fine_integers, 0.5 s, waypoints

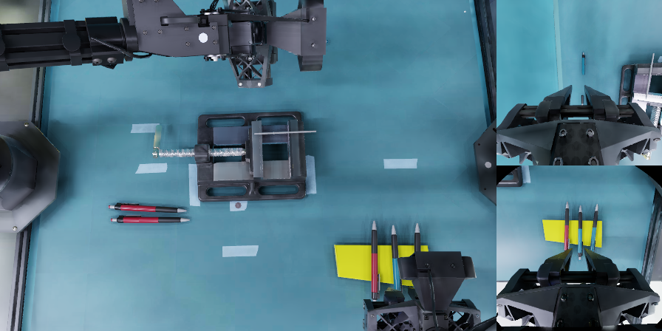R -209 -214 59, 34 -1 -94, 0 -100 1, 26. L 201 -14 149, 47 -34 -81, -87 0 -50, 26. Camera -156 1 782, 22 3 -98, -1 -100 -4
-20871,-21381,5944,30823,10,5461,2581,20056,-1425,14889,-19424,21314,-9057,2613

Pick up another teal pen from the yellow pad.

-20479,-21831,5930,30776,-48,5414,2670,20056,-1425,14888,-19422,21315,-9051,2700
